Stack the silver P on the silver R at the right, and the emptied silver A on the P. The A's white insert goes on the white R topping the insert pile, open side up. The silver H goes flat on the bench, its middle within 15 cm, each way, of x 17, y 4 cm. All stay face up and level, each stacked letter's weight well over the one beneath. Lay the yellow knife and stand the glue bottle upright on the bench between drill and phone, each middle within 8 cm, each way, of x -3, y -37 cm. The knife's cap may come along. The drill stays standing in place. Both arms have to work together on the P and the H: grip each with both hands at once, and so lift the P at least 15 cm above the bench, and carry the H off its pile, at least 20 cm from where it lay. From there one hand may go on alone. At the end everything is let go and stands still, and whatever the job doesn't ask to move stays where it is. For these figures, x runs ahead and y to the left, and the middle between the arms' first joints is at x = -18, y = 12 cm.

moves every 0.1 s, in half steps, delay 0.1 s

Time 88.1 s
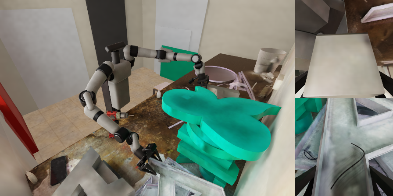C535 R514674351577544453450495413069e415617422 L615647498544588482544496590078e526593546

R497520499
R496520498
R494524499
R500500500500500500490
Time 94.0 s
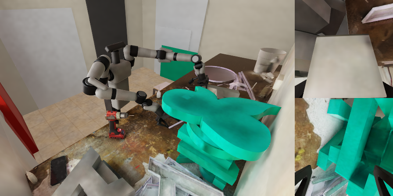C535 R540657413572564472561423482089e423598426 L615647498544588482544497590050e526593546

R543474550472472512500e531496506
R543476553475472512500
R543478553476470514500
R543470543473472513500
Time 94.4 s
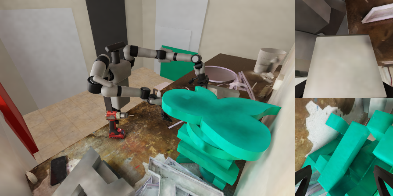C535 R548653424571566475570429508089e429596428 L615647498544588482544497590050e526593546

R542470541474474515500
R542470544475472517500
R541468543475472517500
R540466538475472517500e537490516
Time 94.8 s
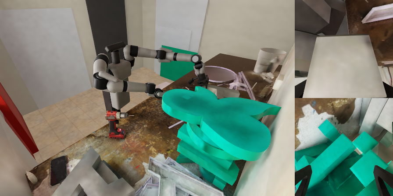C535 R556649433567570477573441534089e437592431 L615647498544588482544497590050e526593546

R540462538475472517500e540494516
R541462535477474516500
R537468533476476518500
R537464533478476517500
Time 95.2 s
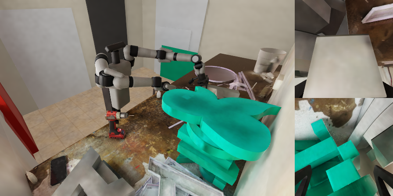C535 R563644440562575478571458557089e445590435 L615647498544588482544497590050e526593546

R535460534478478515500
R533464531480480513500
R529468529482482512500
R528468524483484511500
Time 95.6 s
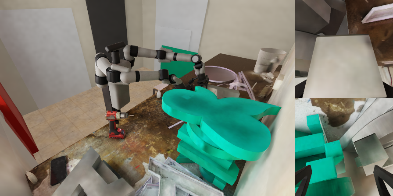C535 R569638446556579477565475572089e453587441 L615647498544588482544497590050e526593546

R526470524484484508500
R524472522484486508500e535500527
R522474522486488507500e532502527
R519480521490490507500
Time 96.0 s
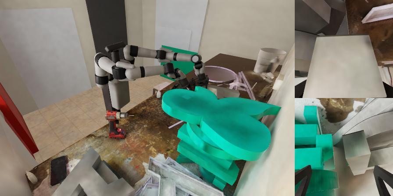C535 R574632450554580474558487580089e460586447 L615647498544588482544497590050e526593546

R513488515490492507500
R512484511492494503500
R511486509494494502500
R509486506494496502500
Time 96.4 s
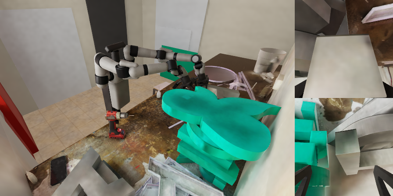C535 R576630453552581473554493584089e465585451 L615647498544588482544497590050e526593546

R509486506494496502500
R509486506494496502500
R509486506494496502500
R506490506
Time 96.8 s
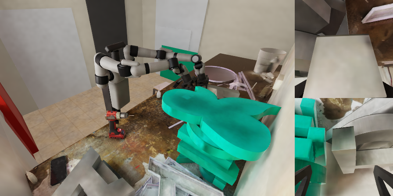C535 R577629455551581472551497586089e467585454 L615647498544588482544497590050e526593546

R504492502
R502494499
R502492496
R501494497
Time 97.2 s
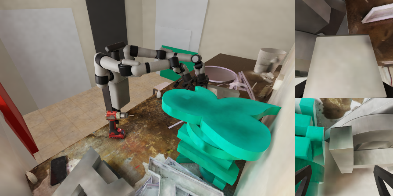C535 R578628456551581472550498586089e468585455 L615647498544588482544497590050e526593546

R501494497
R501496497
hold
hold
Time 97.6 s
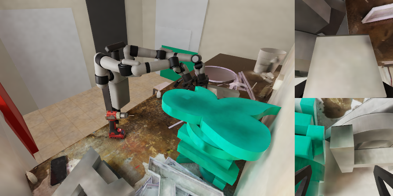C535 R578628455551581472550498586089e468585455 L615647498544588482544497590050e526593546

hold
hold
R511512495500500500487
R521526488498500501487
R525538490501498502493
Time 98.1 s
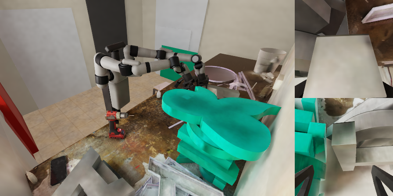C535 R579627453551580469551500586079e469585457 L615647498544588482544497590050e526593546

R523546499
R520542501
R516540502
R514538503
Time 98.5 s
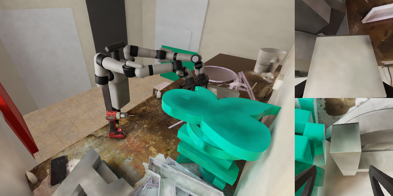C535 R584634451551580469551501586076e473589460 L615647498544588482544497590050e526593546

R514536500
R514534500
R511532502e513522505
R506524506e507518500
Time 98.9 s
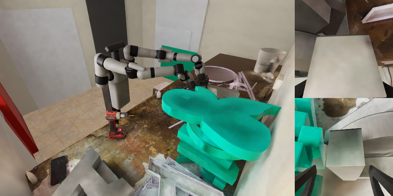C535 R586639449551580469551501586076e476592463 L615647498544588482544497590050e526593546

R507520503
R508518504
R506520506
R504518507
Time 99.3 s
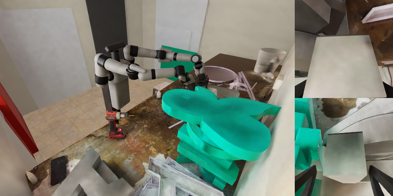C535 R588642449551580469551501586076e478594464 L615647498544588482544497590050e526593546

R504516502
R507516503
R507518503
R504518507
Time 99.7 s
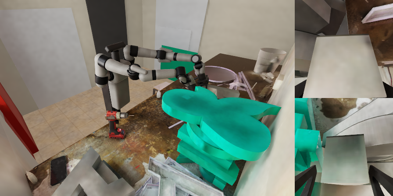C535 R589644448551580469551501586076e479595465 L615647498544588482544497590050e526593546

R503514508
R502508506
R501508504
R499508506
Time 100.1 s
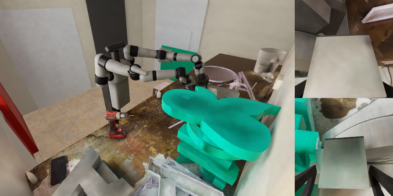C535 R589645448551580469551501586076e480596466 L615647498544588482544497590050e526593546

R499508506
R499504503
hold
hold
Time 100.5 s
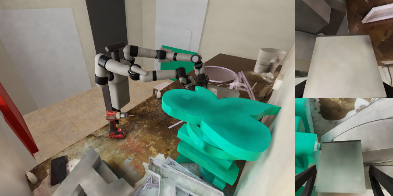C535 R589645449551581470550500587076e480596466 L615647498544588482544497590050e526593546

hold
hold
hold
hold
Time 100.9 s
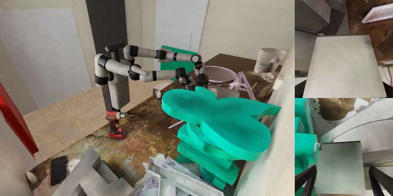C535 R589646449551581471550500587076e480596466 L615647498544588482544497590050e526593546

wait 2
R502500499500500500460
R500500500500500500460
R500502500500500500460
R498504501498500501460
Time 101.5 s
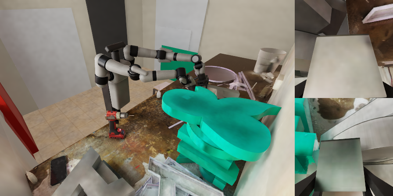C535 R589645449552580471550499587049e480596466 L615647497544588481544497590050e526593546

R498502501498500501460
R498502501498500501460
hold
hold
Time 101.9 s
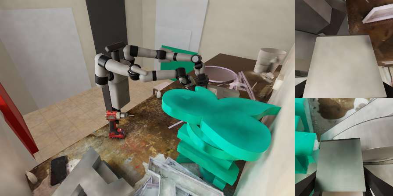C535 R589645449552580471550499587049e480596466 L615647497544588481544497590050e526593546

hold
hold
R498486501 L498484501
R498470501 L498466501
R491462504 L491456501
